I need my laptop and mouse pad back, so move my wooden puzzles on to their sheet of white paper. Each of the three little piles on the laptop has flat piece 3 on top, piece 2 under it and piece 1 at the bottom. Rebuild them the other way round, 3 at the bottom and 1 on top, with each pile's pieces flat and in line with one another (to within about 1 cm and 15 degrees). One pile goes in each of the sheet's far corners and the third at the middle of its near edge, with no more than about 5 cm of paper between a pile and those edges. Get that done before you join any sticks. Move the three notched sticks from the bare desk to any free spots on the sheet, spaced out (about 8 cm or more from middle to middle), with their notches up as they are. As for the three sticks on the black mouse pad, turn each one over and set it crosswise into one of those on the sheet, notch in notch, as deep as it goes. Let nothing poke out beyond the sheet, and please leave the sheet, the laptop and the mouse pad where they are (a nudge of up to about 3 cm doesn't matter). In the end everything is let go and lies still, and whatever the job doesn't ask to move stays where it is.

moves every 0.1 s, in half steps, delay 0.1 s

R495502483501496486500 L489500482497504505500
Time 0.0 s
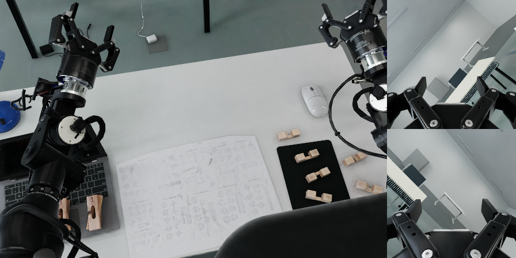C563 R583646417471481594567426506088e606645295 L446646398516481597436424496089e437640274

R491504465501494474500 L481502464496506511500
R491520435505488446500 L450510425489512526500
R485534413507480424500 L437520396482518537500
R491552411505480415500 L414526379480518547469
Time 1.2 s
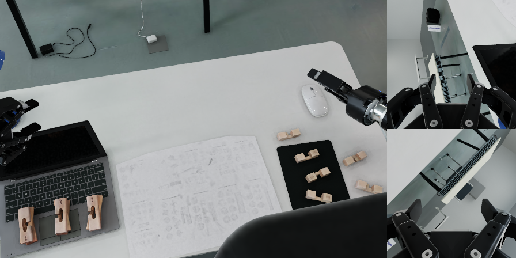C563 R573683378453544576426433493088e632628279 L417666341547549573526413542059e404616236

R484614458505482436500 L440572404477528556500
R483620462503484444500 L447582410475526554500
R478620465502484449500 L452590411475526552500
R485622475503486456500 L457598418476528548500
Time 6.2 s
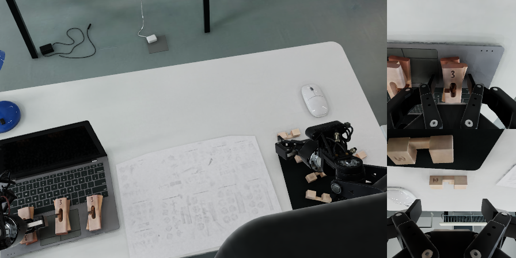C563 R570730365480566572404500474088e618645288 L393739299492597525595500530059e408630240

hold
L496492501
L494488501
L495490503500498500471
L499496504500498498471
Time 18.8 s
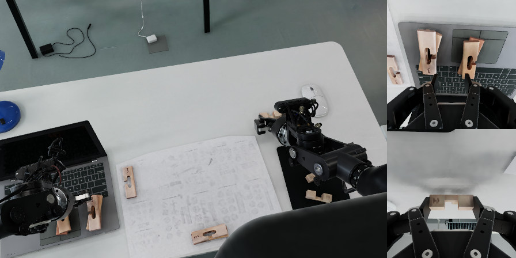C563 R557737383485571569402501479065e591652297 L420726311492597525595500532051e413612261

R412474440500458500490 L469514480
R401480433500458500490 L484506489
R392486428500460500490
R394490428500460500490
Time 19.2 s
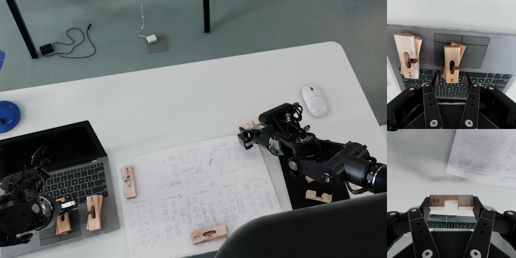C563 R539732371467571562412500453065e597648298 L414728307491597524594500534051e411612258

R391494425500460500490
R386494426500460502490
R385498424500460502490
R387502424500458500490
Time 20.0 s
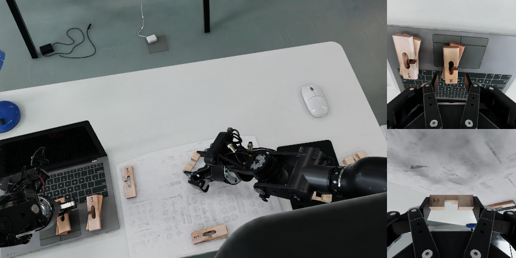C563 R497733341438571533452500412065e583648300 L414728307491597524594500534051e411612258

R474508485502486500490
R489502496
hold
hold
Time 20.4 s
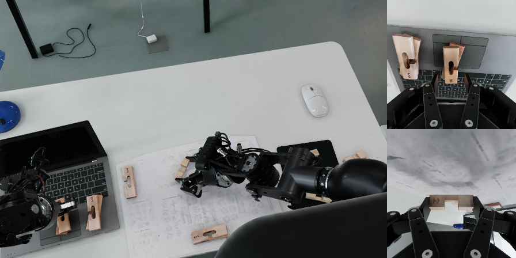C563 R492735338435570529460500408065e578649300 L414728307491597524594500534051e411612258

hold
hold
R500512498 L500518500
R503524496 L500536500
R503526495 L504538499
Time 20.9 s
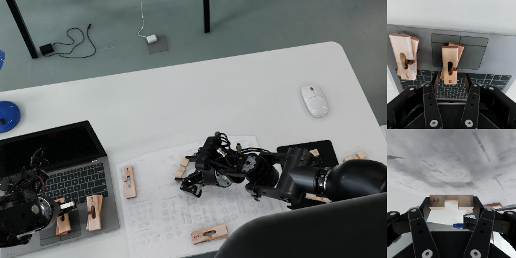C563 R492736339435570529460500408065e577650299 L413730307491597524594500535051e412614258

R501522494 L506530499
R501512496500500500517 L504516501500500498464
R501506496500500500517 L504508501500500498464
R500502498500500500513 L502502500500500500475
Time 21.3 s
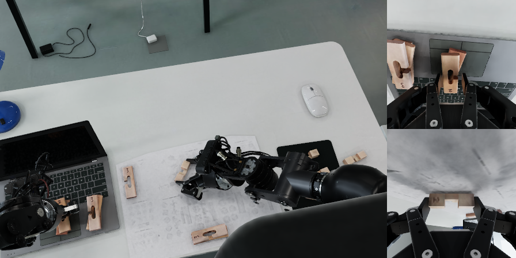C563 R492739338435570529460500408073e576652298 L413735307491597524594500535034e413618260

L504500501500500500488
R500482498 L504500501500500500488
R500462498 L504500501500500500488
R516438473499480485472 L504486501
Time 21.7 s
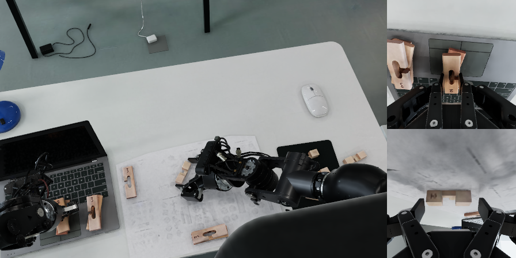C563 R492737337435570528461500408080e577649299 L413735307491597524594500535028e413617260

R532428441498460469472 L504470501
R545436415502448462481 L527462520500502500490
R553450398502444460500 L553464539502506500490
R557474387498442457500 L588474558502510498490
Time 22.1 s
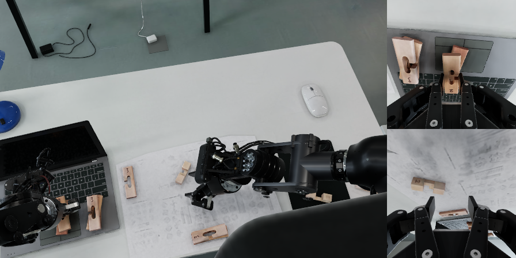C563 R499727321447584509489504401053e581635306 L417730308491597523594500534028e413615261

R554486391498442457500 L604484563502510500490
R536502420501454465500 L613494567500512500490
R516510448501466476500 L615500568500512498490
R506508479500484488500 L609510567502510498490
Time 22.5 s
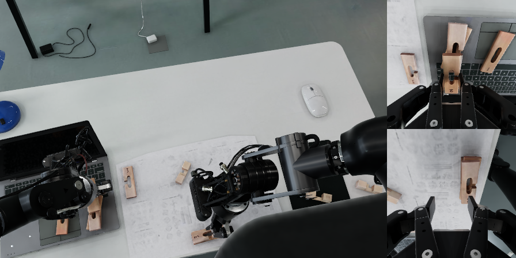C563 R509726302472596493525501403052e576625309 L436728320493597524596500528028e421616270

R499502496e498508498 L606518562502510500490e586522562
Re508512500 L577522542500508500490e574516549
L555518533502510500490
L522512514
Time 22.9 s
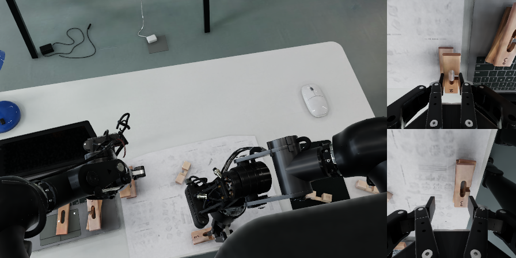C563 R509726300475597492530500405052e573625309 L454731330495597525597499523028e434620280

L507506504
hold
hold
hold
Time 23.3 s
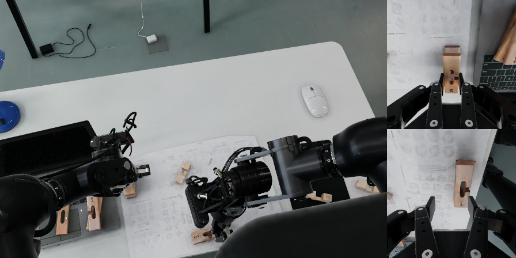C563 R509726300475597492530500404052e573625309 L455732332495597525598500522028e437622281

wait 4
R503500484 L500512500
R507500467 L500524500
R506526469 L501526496
R504552482 L501520496
R504550491 L500510498500498500520
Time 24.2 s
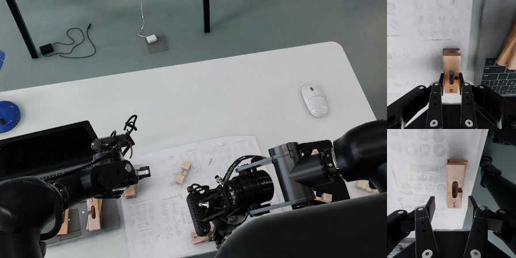C563 R510729297475596493529500404052e574628308 L455736332495597525598500522028e438625281

R500534490 L500504498500498500520e513494509
R499516496500498500463 L502502500500500500516e513490509
R501506496500498500463 L504494509
R500502498500498500475e507510497 L497476504
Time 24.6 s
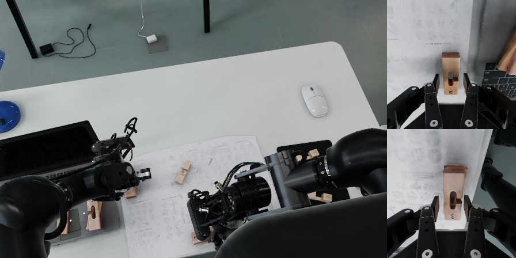C563 R510735296475597492529500404034e573632307 L455737331494597525598500522047e439624281

R500502498500500500488e509512498 L489460496
R500502498498502500488 L446452473500504500505
R502502498500500500488 L408454451500508500505
R502484498 L374468434502506500500
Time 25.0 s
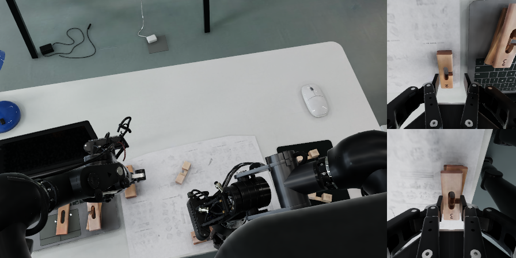C563 R510735296475596492529500404028e574633307 L447730325496597524599500517050e431616278

R502468498 L371478431502506500500
R515464538500534500490 L368492425500504500500e438466441
R531470571502566500490 L372500426500504500500
R556484599500580500490 L405510444500504500500
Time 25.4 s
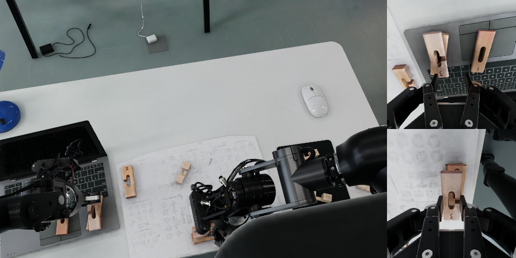C563 R512730300474597496514500401028e578632307 L425728313498597526599500511051e419610269

R564492607500584500490 L434518462
R570500618500586498490 L469514482
R568506611500582500490e536500493 L486506489
R569512614500580500490e519494498
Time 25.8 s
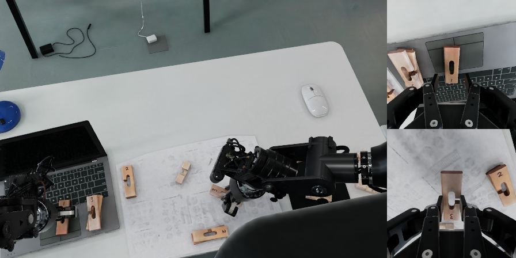C563 R523728321476597511455499411028e592637305 L414730306498597526600500510051e415610264

R570510622503578496490
R562516616502582498490
R557528605502584500490
R537530569500564500490
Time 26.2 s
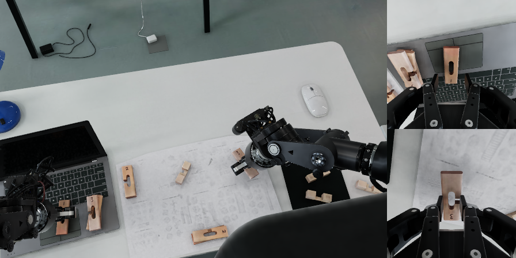C563 R537731345487596523413500452028e592638304 L414730306498597526600500510051e415610264

R521528537500544500490e465508503
R504516513500520502490e478496506
R502500511
R495496503
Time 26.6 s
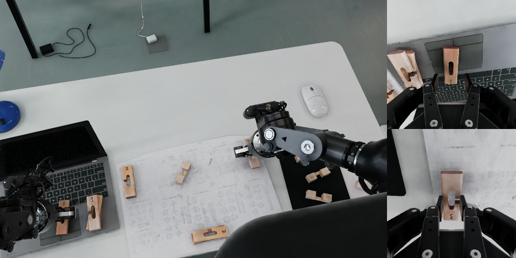C563 R542735352494596526403500477028e587640304 L414730306498597526600500510051e415610264

hold
hold
R498512500 L502518500
R498526500 L500536500500502500500
R501528496 L502540498
